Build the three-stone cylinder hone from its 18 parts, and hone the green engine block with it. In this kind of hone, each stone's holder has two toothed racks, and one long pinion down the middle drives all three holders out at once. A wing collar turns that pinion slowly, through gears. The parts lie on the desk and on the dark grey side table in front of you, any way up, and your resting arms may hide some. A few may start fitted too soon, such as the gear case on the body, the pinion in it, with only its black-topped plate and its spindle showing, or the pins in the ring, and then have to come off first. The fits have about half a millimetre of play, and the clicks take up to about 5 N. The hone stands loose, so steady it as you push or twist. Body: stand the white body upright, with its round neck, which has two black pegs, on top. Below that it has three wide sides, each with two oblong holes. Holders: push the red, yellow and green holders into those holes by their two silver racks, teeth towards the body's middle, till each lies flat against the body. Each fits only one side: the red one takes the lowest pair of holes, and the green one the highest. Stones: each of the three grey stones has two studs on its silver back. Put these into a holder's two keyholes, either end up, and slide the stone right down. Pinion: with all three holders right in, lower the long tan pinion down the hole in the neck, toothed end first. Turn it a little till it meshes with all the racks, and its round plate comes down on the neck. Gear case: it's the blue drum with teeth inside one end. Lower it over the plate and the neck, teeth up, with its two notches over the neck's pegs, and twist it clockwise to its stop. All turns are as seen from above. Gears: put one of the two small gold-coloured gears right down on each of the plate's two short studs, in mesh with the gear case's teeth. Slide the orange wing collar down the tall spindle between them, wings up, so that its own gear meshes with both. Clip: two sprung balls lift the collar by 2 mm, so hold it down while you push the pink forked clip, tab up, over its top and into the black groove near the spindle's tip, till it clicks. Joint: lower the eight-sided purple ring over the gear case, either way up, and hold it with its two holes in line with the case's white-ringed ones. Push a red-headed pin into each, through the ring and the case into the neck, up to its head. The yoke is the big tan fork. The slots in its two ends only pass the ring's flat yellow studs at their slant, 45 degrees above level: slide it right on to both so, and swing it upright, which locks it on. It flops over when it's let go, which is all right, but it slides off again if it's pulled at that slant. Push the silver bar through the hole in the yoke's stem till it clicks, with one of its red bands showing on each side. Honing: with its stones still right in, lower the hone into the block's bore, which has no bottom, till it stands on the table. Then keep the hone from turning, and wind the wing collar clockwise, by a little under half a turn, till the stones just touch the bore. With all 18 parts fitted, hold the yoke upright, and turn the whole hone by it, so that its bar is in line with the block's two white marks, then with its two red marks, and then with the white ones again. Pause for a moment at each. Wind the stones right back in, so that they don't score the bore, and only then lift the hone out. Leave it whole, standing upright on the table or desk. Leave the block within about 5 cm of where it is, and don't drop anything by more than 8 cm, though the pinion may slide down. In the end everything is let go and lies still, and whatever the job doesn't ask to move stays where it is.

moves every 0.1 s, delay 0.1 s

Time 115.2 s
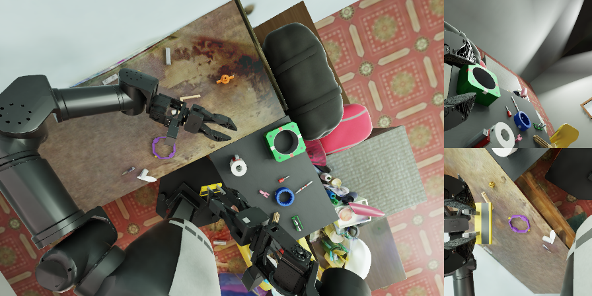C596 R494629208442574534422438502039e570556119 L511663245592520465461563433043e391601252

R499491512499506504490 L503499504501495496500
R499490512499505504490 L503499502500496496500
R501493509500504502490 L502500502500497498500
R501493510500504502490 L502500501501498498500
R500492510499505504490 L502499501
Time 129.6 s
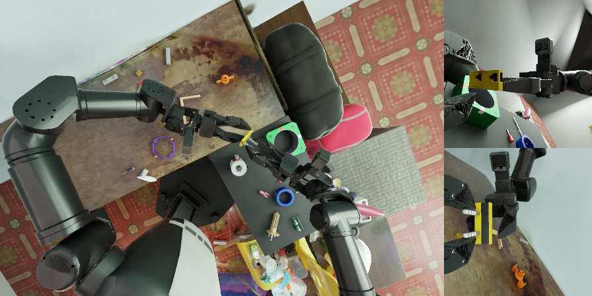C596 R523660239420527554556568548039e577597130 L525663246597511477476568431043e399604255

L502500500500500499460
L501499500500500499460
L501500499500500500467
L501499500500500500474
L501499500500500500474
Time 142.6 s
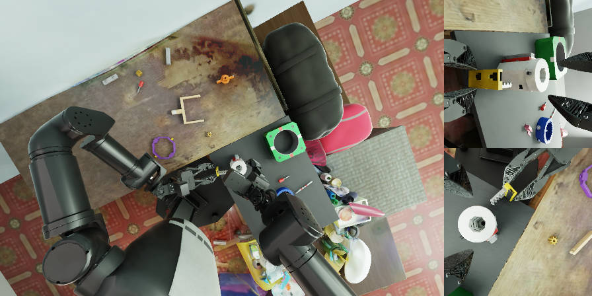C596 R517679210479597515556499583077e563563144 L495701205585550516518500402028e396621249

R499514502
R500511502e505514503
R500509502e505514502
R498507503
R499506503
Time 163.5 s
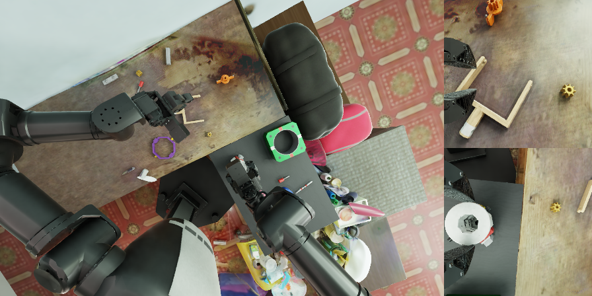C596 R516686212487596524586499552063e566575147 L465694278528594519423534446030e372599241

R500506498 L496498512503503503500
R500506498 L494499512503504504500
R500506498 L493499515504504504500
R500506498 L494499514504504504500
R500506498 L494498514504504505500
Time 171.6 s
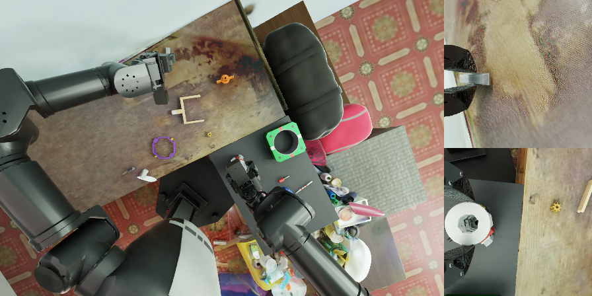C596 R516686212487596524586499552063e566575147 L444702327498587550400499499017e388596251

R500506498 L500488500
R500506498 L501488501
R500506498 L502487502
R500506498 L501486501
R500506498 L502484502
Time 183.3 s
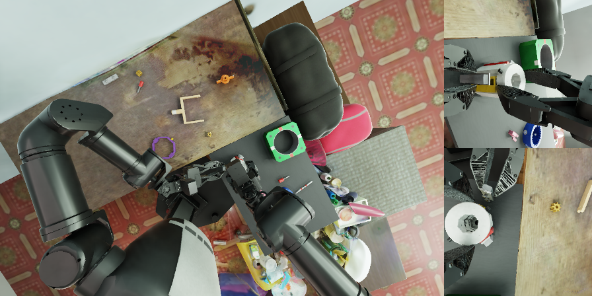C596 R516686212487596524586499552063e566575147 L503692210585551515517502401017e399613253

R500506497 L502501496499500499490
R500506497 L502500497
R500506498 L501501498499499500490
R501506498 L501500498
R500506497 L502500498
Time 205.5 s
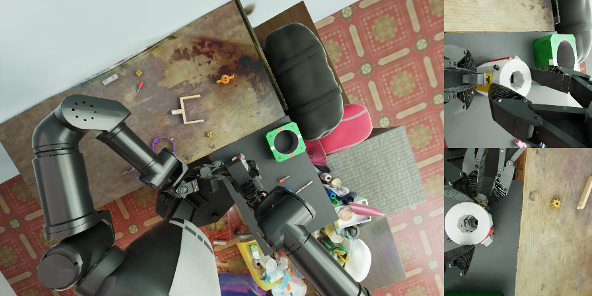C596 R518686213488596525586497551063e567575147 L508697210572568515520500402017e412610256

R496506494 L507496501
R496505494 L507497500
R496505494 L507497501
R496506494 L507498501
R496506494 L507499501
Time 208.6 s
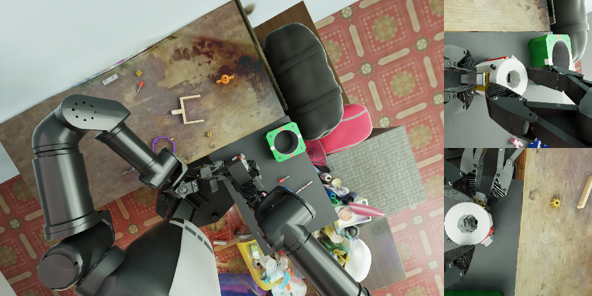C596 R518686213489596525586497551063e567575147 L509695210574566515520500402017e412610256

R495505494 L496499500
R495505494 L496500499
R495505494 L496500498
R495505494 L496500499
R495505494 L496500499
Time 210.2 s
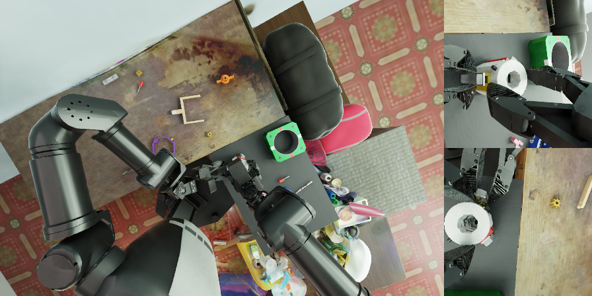C596 R518686213489596525586497551063e567575147 L508694210573566515520500402017e411609256

R495505494
R495505494
R495505494
R495505494
R495505494
R495505494
R495505494
R495505494
R495505494
R495505494
R495505494 L502501500
R495505494 L504501500
R495505494 L505501501
R495505494 L505501501
R495505494 L503502501
R495505494 L503501500
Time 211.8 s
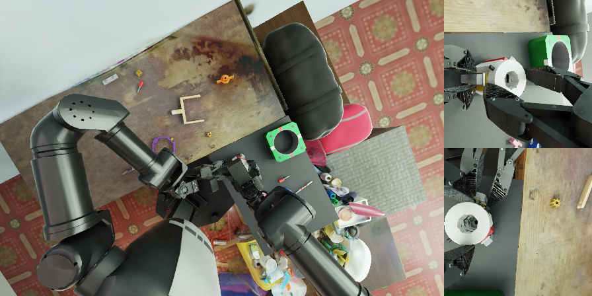C596 R518686213489596525586497551063e567575147 L509695210573567515520500402017e412609256

R495505494 L503501501
R495505494 L503501501
R495505494 L504501502
R495505494 L505500502
R495505494 L506500503
R495505494 L508500503
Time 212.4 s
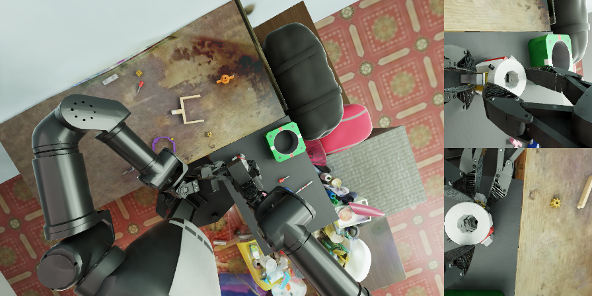C596 R518686213489596525586497551063e567575147 L510695210573567515521499402017e412609256

R495505494 L508501503
R494505494 L508503503
R494505494 L508504503
R494505494 L508505502
R494505494 L508505502
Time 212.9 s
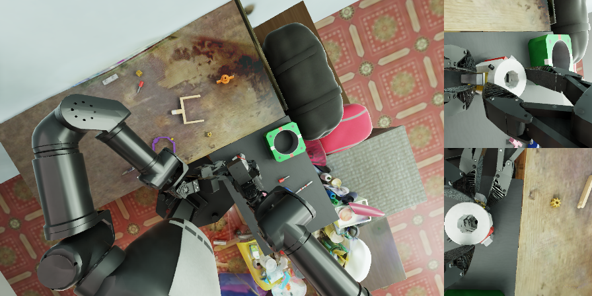C596 R518686213489596525586497551063e567575147 L510695210573567515520499402017e413609256

R494505494 L508506502
R494505494 L507507501
R494505494 L507508501
R494505494 L508508501
R494505494 L507509501
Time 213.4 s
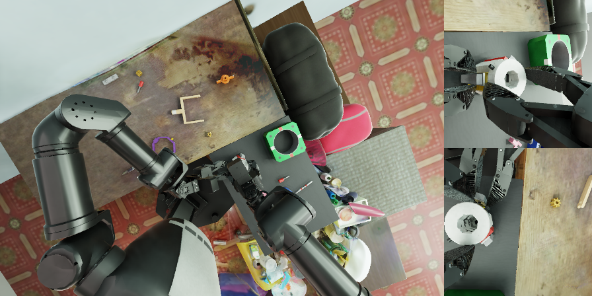C596 R518686213489596525586497551063e567575147 L510695210573566515520499402017e412610256

R494505494 L507510501
R494505494 L507511501
R494505494 L507512501
R494505494 L507512501
R494505494 L507513501
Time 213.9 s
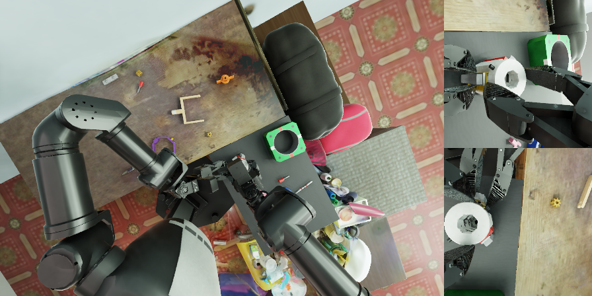C596 R518686213489596525586497551063e567575147 L510695210574566515520499402017e412610256

R494505494 L507514501
R494505494 L507515501
R494505494 L507516501
R494505494 L507516501
R494505494 L507516501
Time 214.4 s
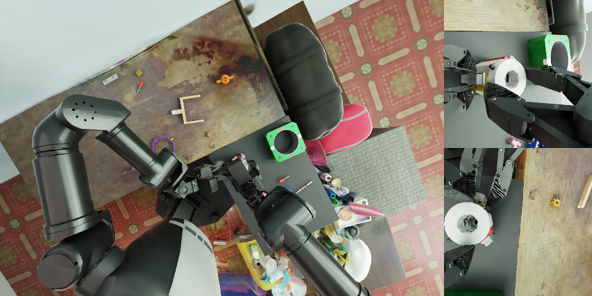C596 R518686213489596525586497551063e567575147 L510695210574565515520499402017e412610256

R494505494 L507516501
R494505494 L507516501
R494505494 L507516501
R494505494 L507516501
R494505494 L507515501
R494505494 L507516501
R494505494 L507516501
R494505494 L507516501
R494505494 L507515501
R494505494 L507515501
R494505494 L507516501
R494505494 L507516501
R494505494 L506513501
R494505494 L505511501
R494505494 L504508501500500502490
R494505494 L503506501
R494505494 L501503501
R494505494 L500501501
R494505494 L498500500
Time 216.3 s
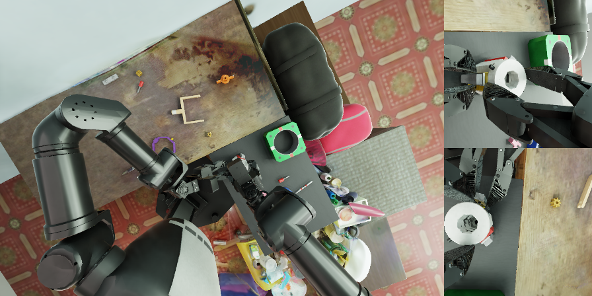C596 R518686213489596525586497551063e567575147 L510695210573566515521499402017e412609256

R494505494 L497500500
R494505494 L497500500
R494505494 L497500500
R494505494 L497500500
R494505494 L497501500
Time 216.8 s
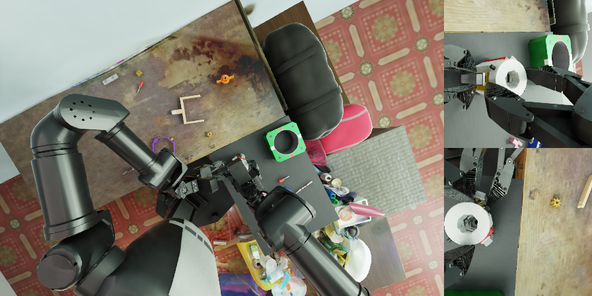C596 R518686213489596525586497551063e567575147 L509695210573567515520499402017e412609256

R494505494 L496501500
R494505494 L496501499
R494505494 L496501499
R494505494 L496501500
R494505494 L496501500
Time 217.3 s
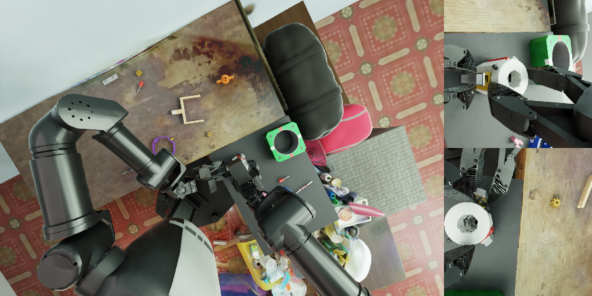C596 R518686213489596525586497551063e567575147 L508695210573567515520499402017e411609256

R494505494 L497501500
R494505494 L499501500
R494505494 L501500501
R494505494
R494505494 L503500501
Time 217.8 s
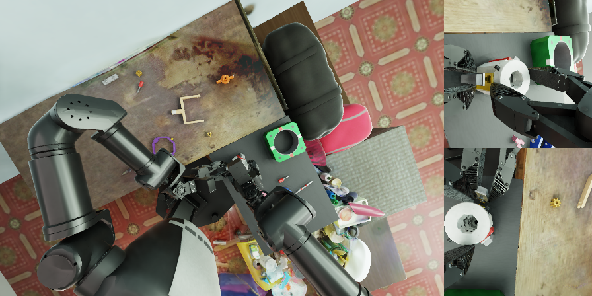C596 R518686213489596525586497551063e567575147 L507695210573567515520499402017e410609256

R494505494 L503500501
R494505494 L502500501
R494505494
R494505494
R494505494
R494505493
R494505493
R495505493
R495505493
R495505493
R495505493
R495505493
R495505493
R495505493
R495505493
R495505493 L495499499
R495505493 L491499498
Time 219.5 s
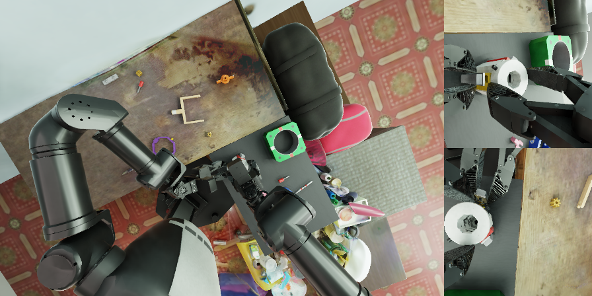C596 R518686213489596525586497551063e567575147 L508694210573567515520500402017e411609256

R495505493 L487499498
R495505493 L487498498
R495505493 L488498498
R495505493 L492499498
R495505493 L492495499
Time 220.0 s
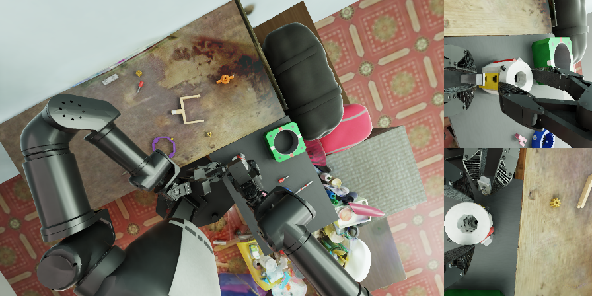C596 R518686213489596525586497551063e567575147 L503693209573566515520499402017e406608256

R495505493 L491491498
R495505493 L490489498
R495505493 L493487499
R495505493 L497486500
R495505493 L499486500
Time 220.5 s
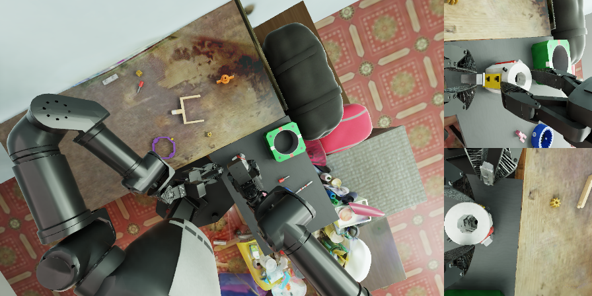C596 R518686213489596525586497551063e567575147 L500688209573567515520500402017e401606255

R495505493 L500492500
R495505493 L500497500
R495505493
R495505493
R495505493
R495505493
R495505493
R495505493
R495505493
R495505493
R495505493
R495505493
R495505493
R495505493 L499500503500498501490e501500500
R495505493 L497499512498494501490e495498499
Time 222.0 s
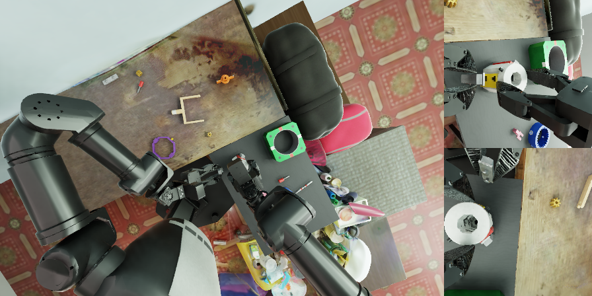C596 R518686213489596525586497551063e567575147 L499686209573567515521500402017e398604254

R495505493 L495497523496489501490e485495496
R495505493 L489496535494482501490e476495492
R495505493 L485494544492476500490e469494488
R495505493 L480493551489472499490e463494483
R495505493 L475491556487468497490e458496478
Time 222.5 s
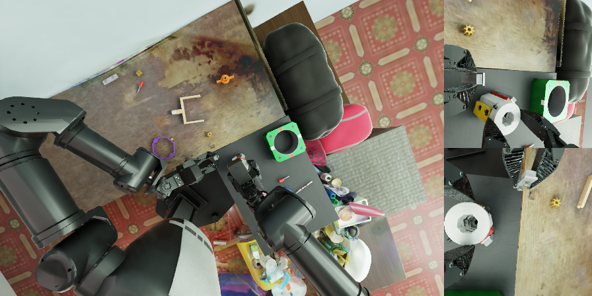C596 R518686213489596525586497551063e567575147 L494684225564571528549490414017e388602250

R495505493 L470490558486463495490e455500472
R495505493 L464491556483460493490e455506467
R495505493 L459492552481458491490e456510461
R495505493 L456494546480457489490e459516457
R495505493 L457498535478457486490e464525452
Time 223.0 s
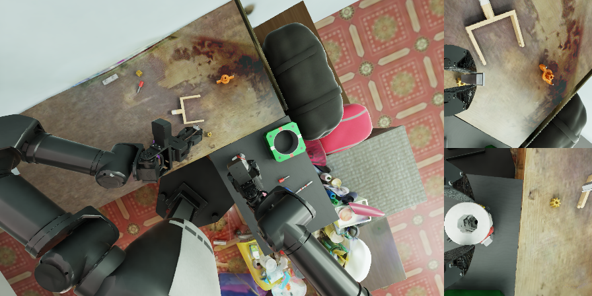C596 R518686213489596525586497551063e567575147 L476681253545577544589463473017e367604235

R495505493 L458504523476456484490e471532449
R495505493 L464508511475458483490e479537449
R495505493 L472514497472461482490e487541449
R495505493 L483516487471464481490e495543450
R495505493 L495516478471467481490e504544453
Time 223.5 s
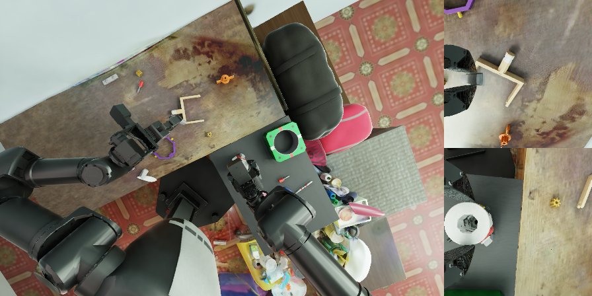C596 R518686213489596525586497551063e567575147 L457685259537586534563449559017e355621210

R495505493 L507514470472472481490e511544457
R495505493 L517510465472477481490e516541460
R495505493 L524506464474481481490e519537465
R495505493 L528501467477485483490e521532471
R495505493 L528498470480489486490e522528477
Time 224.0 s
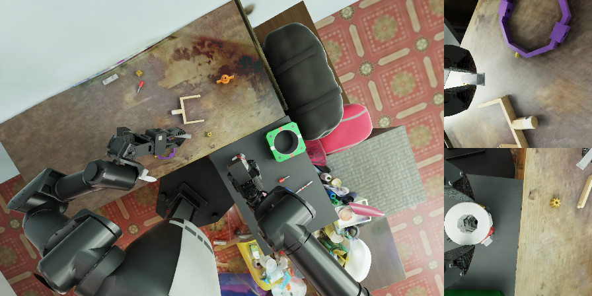C596 R518686213489596525586497551063e567575147 L463691242555583509515479597017e361641190

R495505493 L526495474484493488490e520523483
R495505493 L521495480488495491490e515516488
R495505493 L512497489493497495490e509509494
R495505493 L505499496497499498490e504504498
R495505493
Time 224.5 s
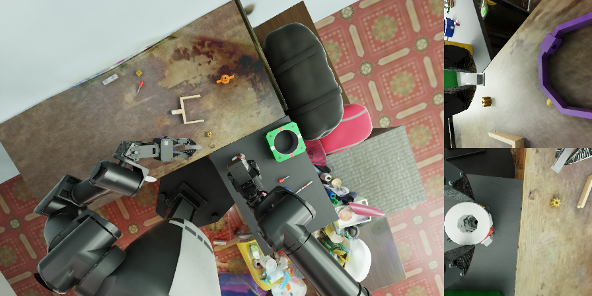C596 R518686213489596525586497551063e567575147 L473689231567574498503500600017e368650182

R495505493
R495505493
R495505493
R495505493
R495505493
R495505493
R495505493
R495505493
R495505493
R495505493
R495505493
R495505493
R495505493 L500505500
R495505493 L500510500
R495505493 L499513500
R495505493 L499511500e511508484
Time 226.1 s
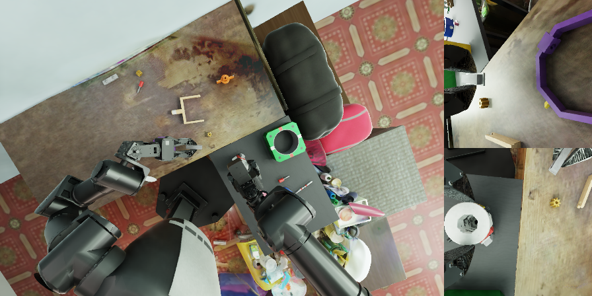C596 R518686213489596525586497551063e567575147 L473692231567574497503501600017e369650181

R495505493 L499509500e514511481
R495505493 L503508498
R495505493 L501508500
R495505493 L500507501
R495505493 L499507501e509506488
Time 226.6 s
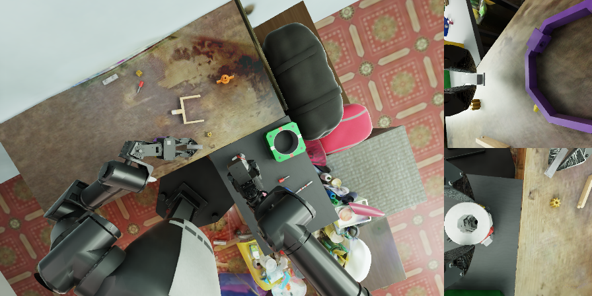C596 R518686213489596525586497551063e567575147 L473696231567574497503501600017e372653176

R495505493 L499507501e510506487
R495505493 L501505500
R495505493 L500504500
R495505493 L500504500
R495505493 L500504501
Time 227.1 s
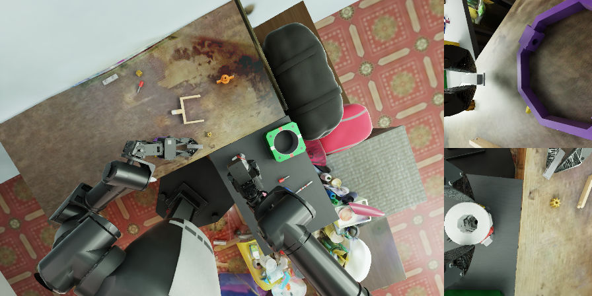C596 R518686213489596525586497551063e567575147 L473699231567574497503501600017e375654172

R495505493 L499504501
R495505493 L500504501
R495505493 L500504501
R495505493 L499503500
R495505493 L499502500
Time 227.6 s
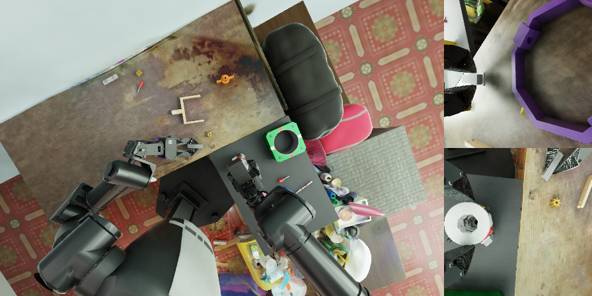C596 R518686213489596525586497551063e567575147 L473701231567574497503501600017e375654172

R495505493 L499503500
R495505493 L500503501
R495505493 L500503501
R495505493 L500503501
R495505493
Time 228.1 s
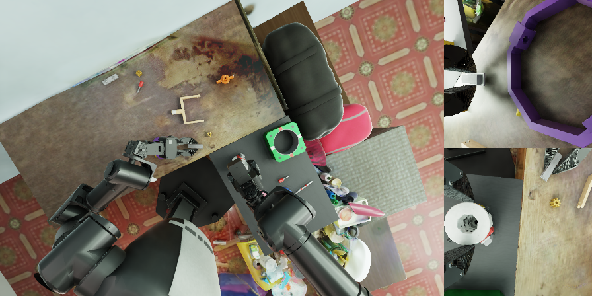C596 R518686213489596525586497551063e567575147 L473702231567574497503501600017e375654172

R495505493 L500501500
R495505493 L500502500
R495505493 L500503500
R495505493 L499503500
R495505493 L499501500
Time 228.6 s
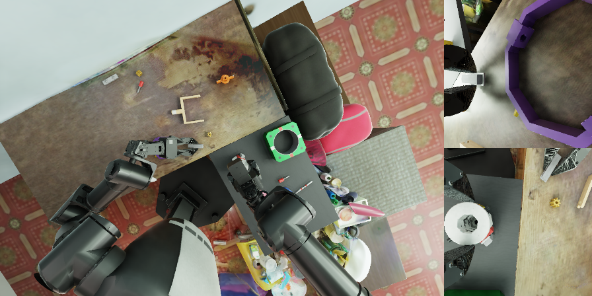C596 R518686213489596525586497551063e567575147 L473703231567574497503501600017e375654171

R495505493 L499501500
R495505493
R495505493
R495505493
R495505493
R495505493
R495505493
R495505493
R495505493
R495505493
R495505493
R495505493
R497503497499500501490
R500500500500500500490
R500500500500500500514 L499501500500500500514
R500501499500500500509 L499501500500500500507
R500501499500500500507 L500501501500500500505
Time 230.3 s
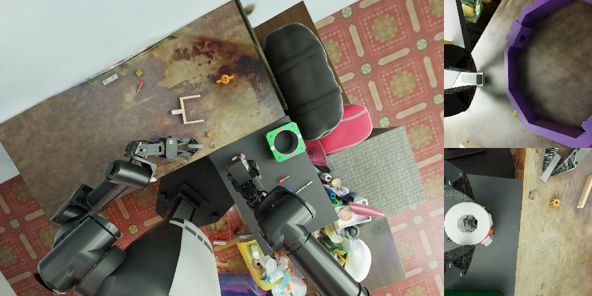C596 R518686213489596525586497551067e567575147 L473703231567574497503501600021e375654171

L501499502
hold
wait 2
R501495499 L497496501
R501491498 L494493500
R502486498 L493489499
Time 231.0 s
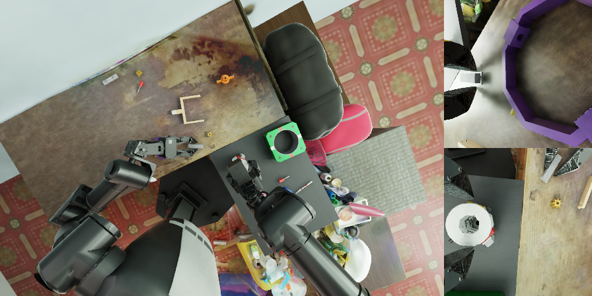C596 R518686212489596524586497551071e567574146 L472703232567574498503501600023e374654171

R503484498 L493488499
R503487499 L495490500
R505489498 L496491500
R508490496 L496491499
R511489496 L495492499
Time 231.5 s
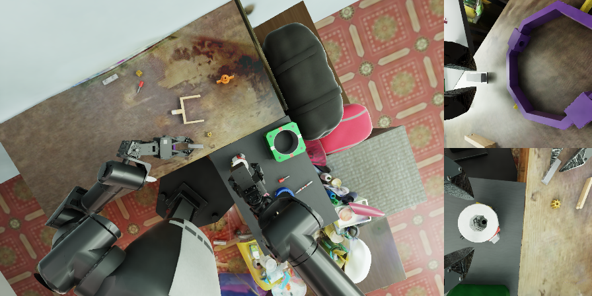C596 R520681210488596524586497551071e568571143 L469699232567574498503501600023e373652170

R511489496 L495492499
R508491498 L497493499
R508493498 L499494499501501501500
R510493496 L500495498
R513492496 L500494497500502501500e501501503
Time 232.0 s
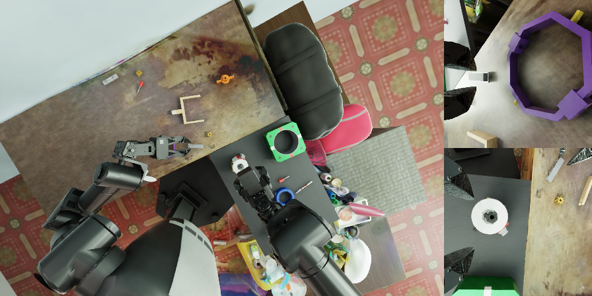C596 R525677208488596524586497551071e570569137 L466697232566575498502500600023e372651169

R513493496 L499495497
R512494496 L501495499500501501500
R510494495 L501495499
R510494496 L502494498
R509495496 L501495498500501501500
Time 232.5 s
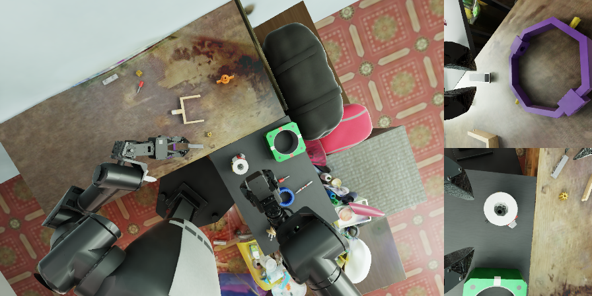C596 R530674206488596525586497551071e572568132 L465696232564577497503501600023e371651171

R506497498 L500497498
R505497498 L502496498501502501506
R506496497 L501496498501502502506
R506496497 L502495498500502502505
R505496498 L502496497500502502500
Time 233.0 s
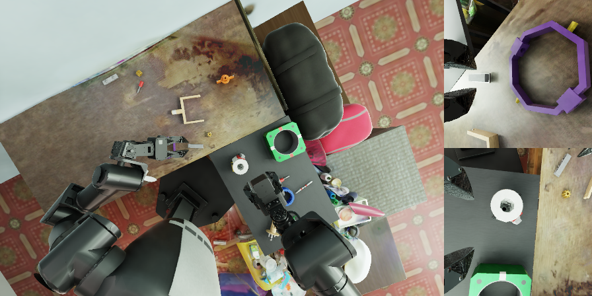C596 R533673204488596525586497551071e573567129 L464695232561579497503501600028e370651174

R505496498 L502496498501501502500
R505496498 L502496497500501502500
R505497498 L503496497
R504497498 L502496498501502501500
R504498498 L501497498e495496513
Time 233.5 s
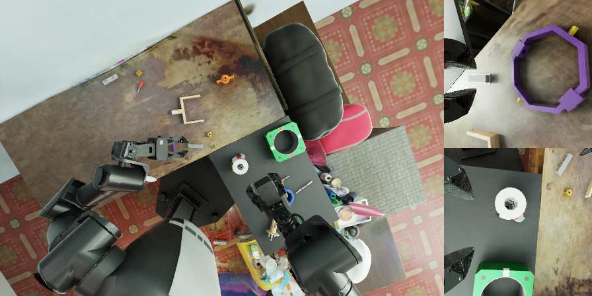C596 R535672203488596525586497551071e573567127 L463695232557582497504501600029e370651179

R503498499 L502496498500502501500e495496514
R503498499 L500497499
R503497499 L503497498500501501500
R503497499 L502497497
R502498499 L503496498501502501500
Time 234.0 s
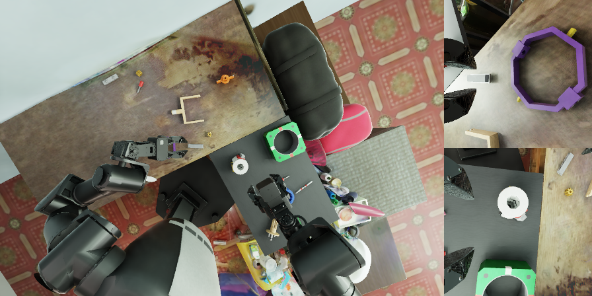C596 R536671202488596525586497551071e573567125 L463694232555583497504501600029e368650183

L501497499
L500497500500500502500
L499497500500499503500
L499496500501500503500
L500497500
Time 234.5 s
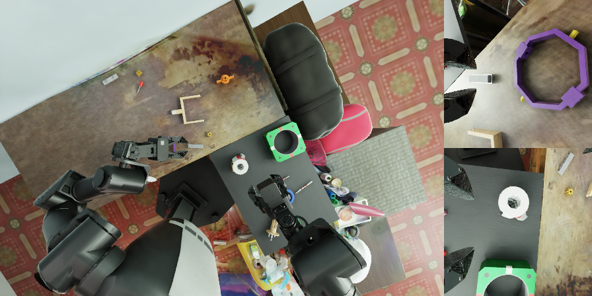C596 R537671202488596525586497551071e573566125 L463693231553585497504501600029e368649188

L499497500501500503500
L499497500500499503500
L500497500
L500499500
hold
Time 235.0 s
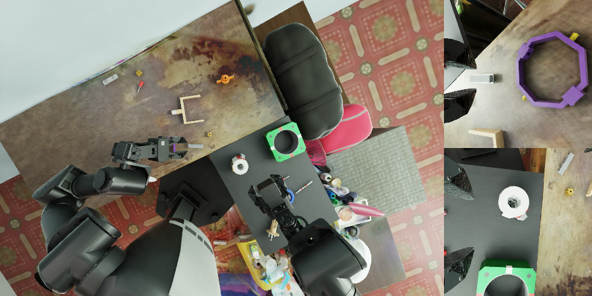C596 R537671202489596525586497551071e573566125 L463692231551586498504500600029e368649193

hold
hold
hold
hold
hold
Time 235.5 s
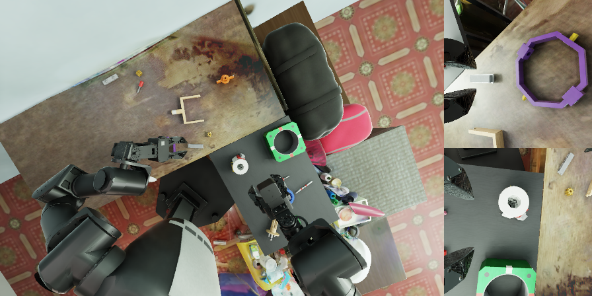C596 R537671202489596525586497551071e573566125 L463692231550586498504500600029e368649193

hold
L503505500
L506510500501499500500
L507513500
L508513498
L507512500
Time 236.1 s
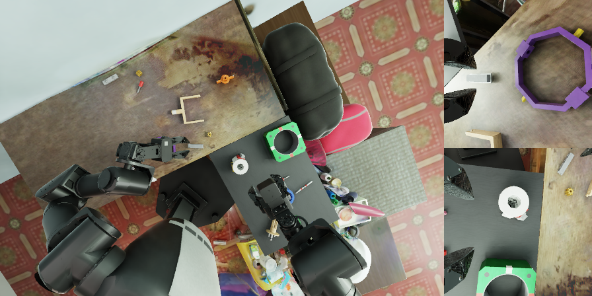C596 R537671202489596525586497551071e573566125 L465695231550587499503499600029e370650192

L507512500
L505509500
L505508499
L505508500e508508494
L505508500e509508493
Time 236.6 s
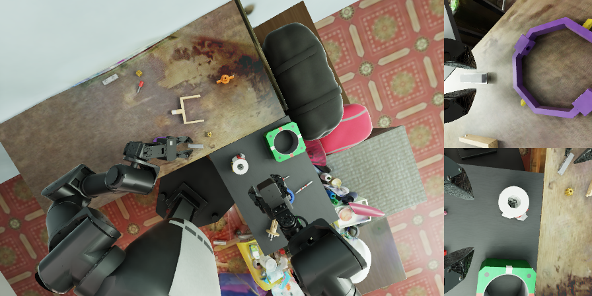C596 R537671202489596525586497551071e573566125 L468700232550587499503499600029e372652192

L503506498
L501502499500500501471
L500501499500500501471
L501500499500500500480e502502498
L501500499500500500484
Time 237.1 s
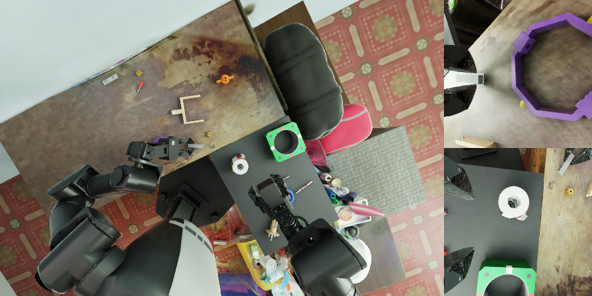C596 R537671202489596525586497551071e573566125 L469702232549587500503499600017e374654191

L501501498500500500484
L500501500500500500484
L499494501
L499488501
L501489502
